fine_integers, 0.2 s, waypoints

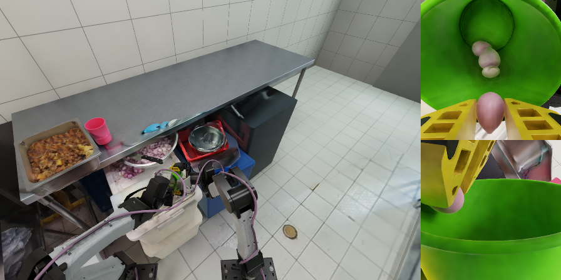R 346 83 141, 5 100 -5, 57 1 82, 90. L 285 96 149, 72 -12 -68, -18 -98 -1, 22. Camera -127 -69 877, 70 -4 -71, -5 -100 1
34586,8308,14051,-6525,-19298,-18661,8978,28516,9608,14856,28175,-2593,12285,2159

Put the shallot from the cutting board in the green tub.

34585,8310,14062,-6515,-19301,-18669,4885,29399,9622,15245,27871,-2544,12723,1738
